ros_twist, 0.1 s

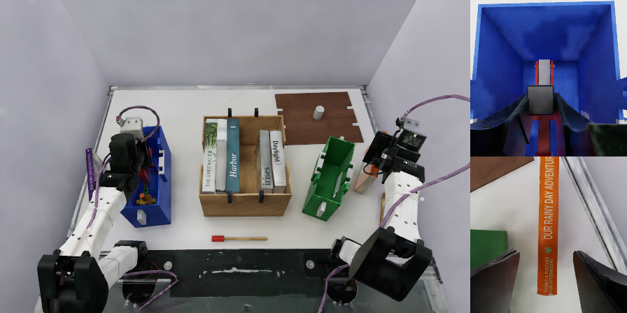R 291 -456 167, 68 -33 -65, -43 -90 1, 56. L 327 311 155, 85 10 -51, 11 -99 -2, 24. Camera -162 15 944, 51 -1 -86, -1 -100 0

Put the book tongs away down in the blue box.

right_twist: {linear: {x: 0.000, y: 0.000, z: 0.000}, angular: {x: 0.00, y: 0.00, z: 0.00}}
right_gripper: {position: 0.056}
left_twist: {linear: {x: 0.000, y: 0.000, z: -0.025}, angular: {x: 0.00, y: 0.00, z: 0.00}}
left_gripper: {position: 0.000}
